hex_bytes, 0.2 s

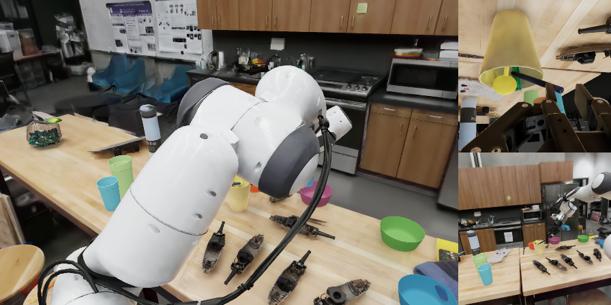R 57 507 854, -71 67 20, -33 -7 -94, 27. Camera 676, -2 43 90, 100 4 0

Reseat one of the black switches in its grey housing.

8CC9117DA80E918857B22
